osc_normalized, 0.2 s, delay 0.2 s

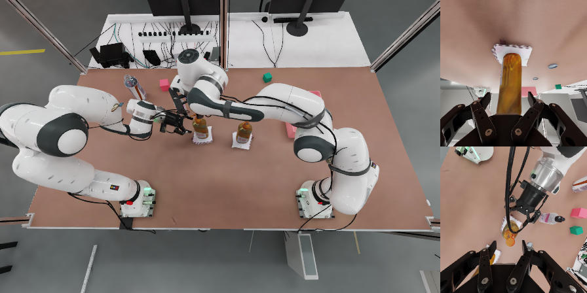R 376 151 319, 5 9 -99, 89 45 9, 65. L 385 200 153, -3 -83 -56, 100 -3 -1, 89. Camera -96 14 1051, 36 1 -93, 0 -100 -1

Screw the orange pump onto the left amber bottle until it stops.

[-0.003, -0.006, 0.003, 0.000, 0.000, 0.000, -0.47, 0.003, -0.002, 0.002, 0.000, 0.000, 0.000, -1.00]
